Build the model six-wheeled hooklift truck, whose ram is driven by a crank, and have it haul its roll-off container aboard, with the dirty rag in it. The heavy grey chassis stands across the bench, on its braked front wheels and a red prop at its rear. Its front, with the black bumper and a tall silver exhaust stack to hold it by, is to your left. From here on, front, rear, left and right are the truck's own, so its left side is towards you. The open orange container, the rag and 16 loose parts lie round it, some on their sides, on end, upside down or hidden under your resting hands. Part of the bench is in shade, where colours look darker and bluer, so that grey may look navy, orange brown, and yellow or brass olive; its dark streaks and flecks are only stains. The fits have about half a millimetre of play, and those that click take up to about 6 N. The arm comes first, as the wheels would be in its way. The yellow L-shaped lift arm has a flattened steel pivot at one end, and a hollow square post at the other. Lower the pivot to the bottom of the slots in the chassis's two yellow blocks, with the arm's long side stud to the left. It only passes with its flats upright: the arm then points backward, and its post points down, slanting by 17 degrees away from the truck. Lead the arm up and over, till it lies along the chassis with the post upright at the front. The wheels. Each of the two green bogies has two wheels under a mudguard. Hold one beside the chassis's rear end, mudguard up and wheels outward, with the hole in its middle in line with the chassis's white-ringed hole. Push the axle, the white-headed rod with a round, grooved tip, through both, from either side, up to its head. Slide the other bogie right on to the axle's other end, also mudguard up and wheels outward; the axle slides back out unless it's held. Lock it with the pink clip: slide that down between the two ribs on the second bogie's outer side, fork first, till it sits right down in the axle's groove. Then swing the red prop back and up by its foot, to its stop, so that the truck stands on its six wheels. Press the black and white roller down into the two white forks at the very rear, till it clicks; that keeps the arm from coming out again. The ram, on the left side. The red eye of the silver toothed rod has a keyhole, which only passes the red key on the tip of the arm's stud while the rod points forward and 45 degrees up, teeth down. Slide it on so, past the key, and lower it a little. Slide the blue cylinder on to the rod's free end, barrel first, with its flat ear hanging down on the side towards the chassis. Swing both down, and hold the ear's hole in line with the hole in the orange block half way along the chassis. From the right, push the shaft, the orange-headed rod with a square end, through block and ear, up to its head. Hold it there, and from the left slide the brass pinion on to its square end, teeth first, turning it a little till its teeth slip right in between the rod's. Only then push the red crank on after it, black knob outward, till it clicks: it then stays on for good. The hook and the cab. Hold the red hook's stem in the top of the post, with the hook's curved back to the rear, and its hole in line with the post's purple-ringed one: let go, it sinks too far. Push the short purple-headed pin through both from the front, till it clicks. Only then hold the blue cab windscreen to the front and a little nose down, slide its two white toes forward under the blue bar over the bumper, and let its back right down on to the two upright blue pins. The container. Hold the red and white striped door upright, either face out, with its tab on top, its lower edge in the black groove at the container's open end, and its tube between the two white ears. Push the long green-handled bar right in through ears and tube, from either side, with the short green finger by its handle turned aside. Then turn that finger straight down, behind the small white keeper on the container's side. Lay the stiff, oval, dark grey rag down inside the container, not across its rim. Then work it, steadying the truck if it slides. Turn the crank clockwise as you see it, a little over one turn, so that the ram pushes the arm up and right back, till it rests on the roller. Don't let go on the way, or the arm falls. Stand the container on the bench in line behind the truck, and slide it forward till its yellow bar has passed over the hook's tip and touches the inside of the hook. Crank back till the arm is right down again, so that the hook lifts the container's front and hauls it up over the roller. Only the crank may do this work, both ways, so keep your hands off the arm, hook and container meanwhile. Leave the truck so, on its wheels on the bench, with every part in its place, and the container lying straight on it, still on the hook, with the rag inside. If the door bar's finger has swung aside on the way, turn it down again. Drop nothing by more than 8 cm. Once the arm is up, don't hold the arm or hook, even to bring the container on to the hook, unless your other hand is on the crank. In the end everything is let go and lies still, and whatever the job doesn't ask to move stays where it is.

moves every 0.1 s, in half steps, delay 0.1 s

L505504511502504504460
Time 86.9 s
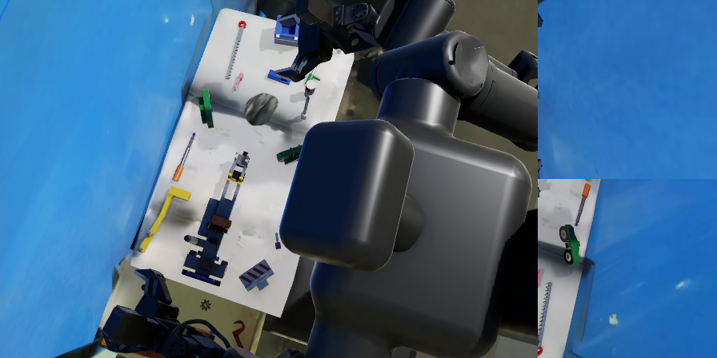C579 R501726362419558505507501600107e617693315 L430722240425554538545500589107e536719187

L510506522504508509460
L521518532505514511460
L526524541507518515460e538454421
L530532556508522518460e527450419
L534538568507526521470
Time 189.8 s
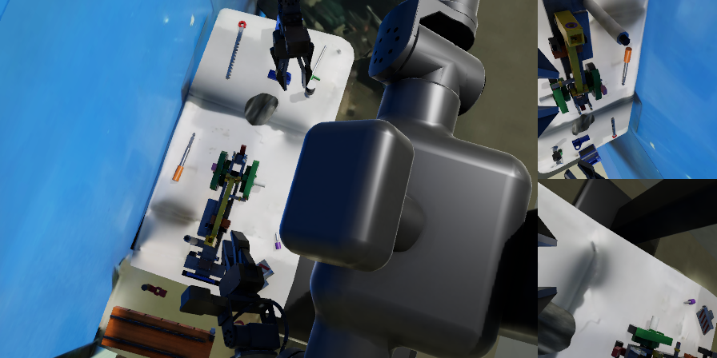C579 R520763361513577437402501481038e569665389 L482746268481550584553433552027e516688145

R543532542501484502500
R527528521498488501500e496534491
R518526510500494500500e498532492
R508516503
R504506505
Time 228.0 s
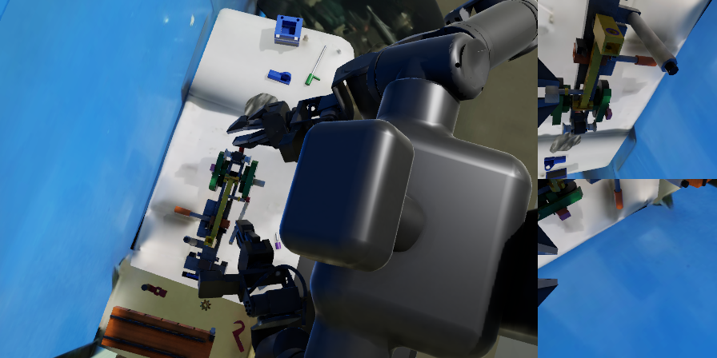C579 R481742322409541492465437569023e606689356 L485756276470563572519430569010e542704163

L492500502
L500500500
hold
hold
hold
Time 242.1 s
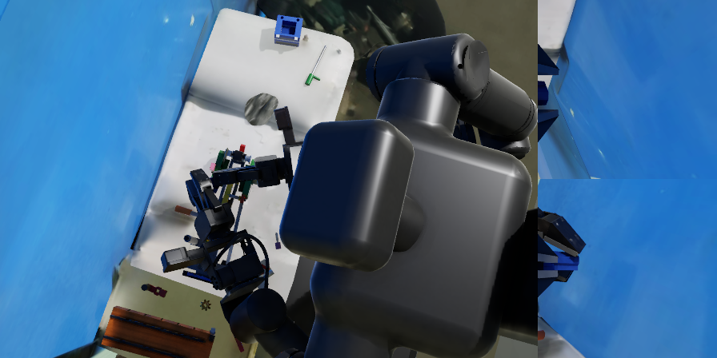C579 R472741298401505487500594535007e606704313 L462738300458514590536412531023e539718185

L501500502501500502477
L501500502500500500477
L502500499500500500478
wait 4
R500500500500500500514
R500500500500500500514
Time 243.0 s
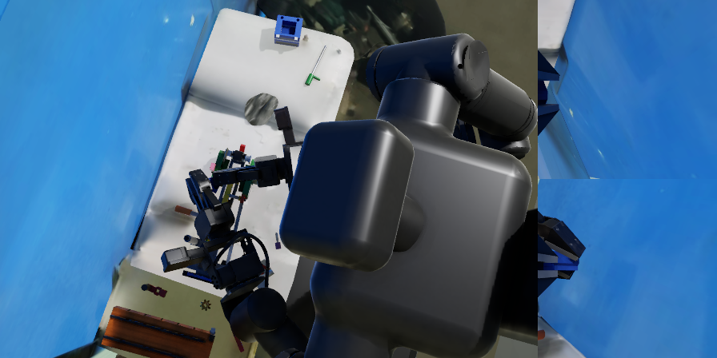C579 R472741298401505487500594535013e606704313 L462738300458514590537412531023e538718184

R500500500500500500511
hold
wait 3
R504500500
R511500499
R532500503e519484535
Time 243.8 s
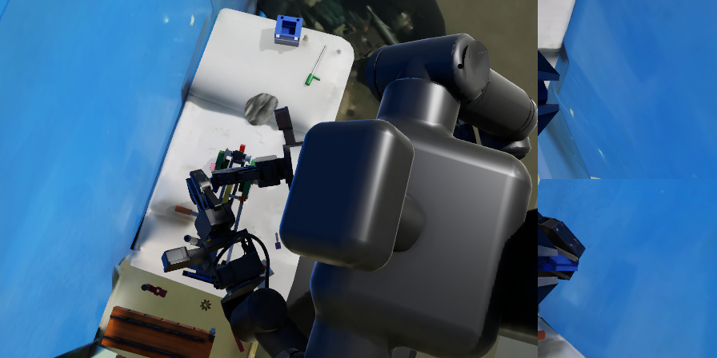C579 R473741298401505487500594535020e607704315 L462738300458514590537412531023e538718183

R552498507e530472546
R541502499509488500500 L500502487497500512490e490494478
R524502495517480499500 L501506473494498525490e493488466
R517504499530470499500 L509514456489496538490
R520508495538464500500 L515520447485496544490
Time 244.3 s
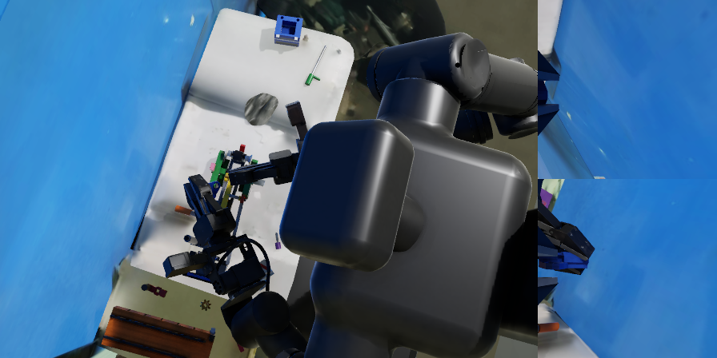C579 R482741298404507474494589546020e609699328 L461738295454509589552422535023e538716179

R514516491544456500500 L520522438481496550490
R509520485548452500500 L523518435480496558490
R500518487549452502500 L526520437478496558490
R498520486548450500500 L524520438474496558490
R493520485549450502500 L526518442473498556490
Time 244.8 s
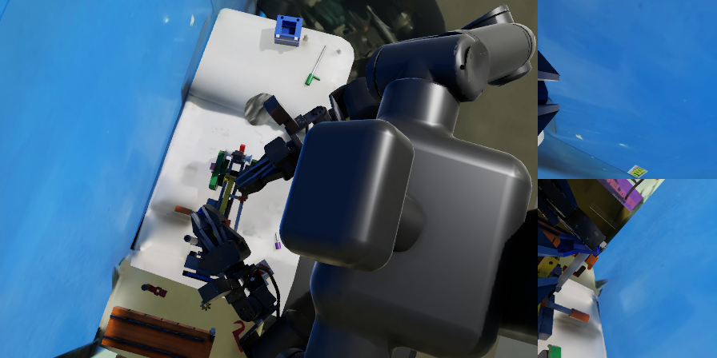C579 R485748293423527442469563571020e601697350 L467741279449499586582468548023e543710172

R491518486547450502500e433506566 L525516444471498557490
R491518484547452502500 L523514450468500554490
R489516485547452502500 L520512453465502553490
R488516484547450502500 L516510458463504552490e513478481
R487514486548450504500 L513512461462504551490e515476480
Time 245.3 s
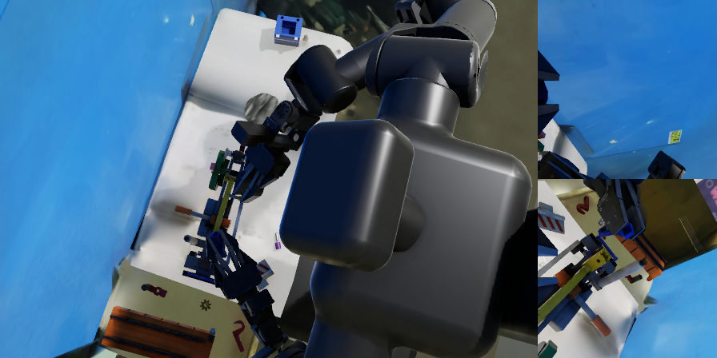C579 R485755289454557432436531570020e581700365 L474744268453500588584529545023e545704166

R487516486547450502500 L506508464458506548490
R486516484547448502500 L501508469451508542490
R486514484543452502500 L494508472447510533490
R488512484538456502500 L491510476445514528490
R491512489532464503500 L488512475443518520490
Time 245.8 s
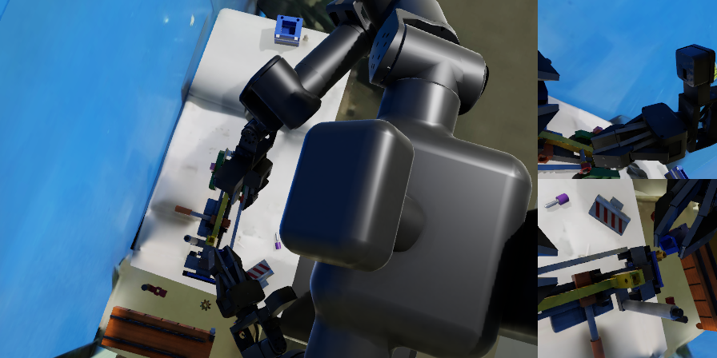C579 R484762287482583447410507543020e554703369 L474748261458525587569572512023e547697159

R492512493528472503500 L489514472441518512490
R497510497521480502500 L494512477444518508490
R497504497513486500500 L496512482450518506490
R496504502506492499500 L498510490460516505490
L499508498469514503490e465508492
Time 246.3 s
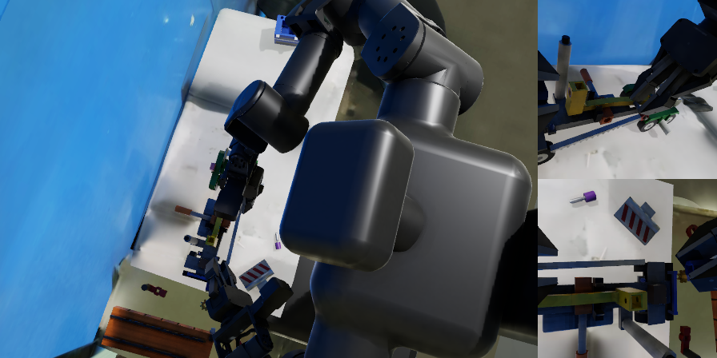C579 R483764286489590458404501527020e539701368 L472753254470566569562569462023e543693153

L503508501478510501490e471508494
L502504504487508501490
L501502502494504501490
hold
hold
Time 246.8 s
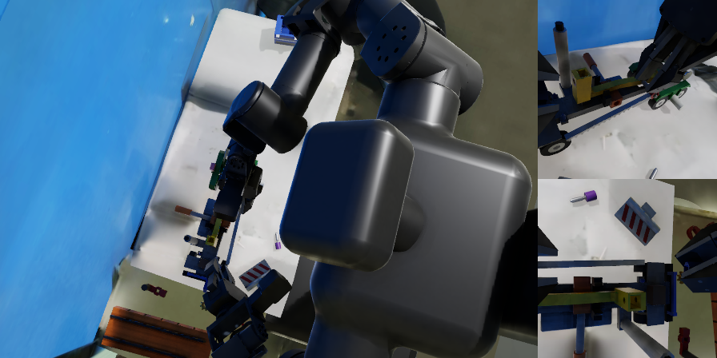C579 R483764286489590458404501527020e538701369 L472754254472571564559566453023e539694153

hold
R505510506502496499500
R510518513502490499500
R507524506502494499500
R500528496
R498526486
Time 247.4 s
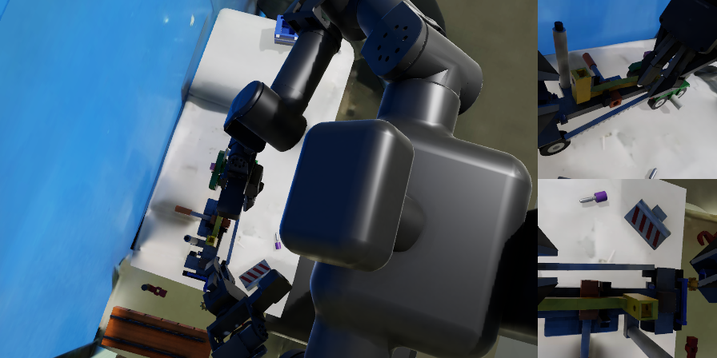C579 R483768287491591459403501524020e538700369 L473754254472571564559566453023e539694153

R502526486
R501520488
R502516490
R501510493
R502506495
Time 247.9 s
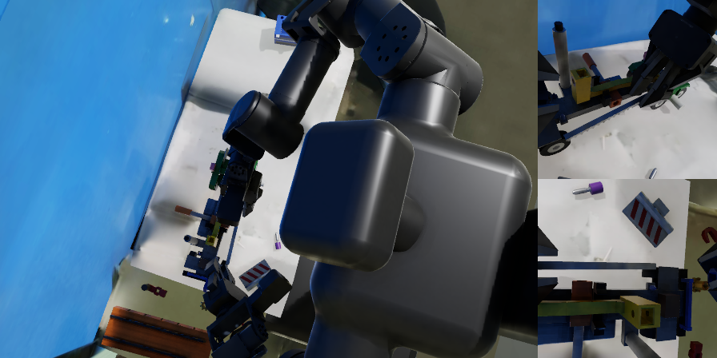C579 R483773285491591459403501524020e537702367 L473754254472571564559566453023e539694153

R500504496500500500480
R501502497500500500480
R501500497498500501491
R501500497498500501493
R502502499500500500493
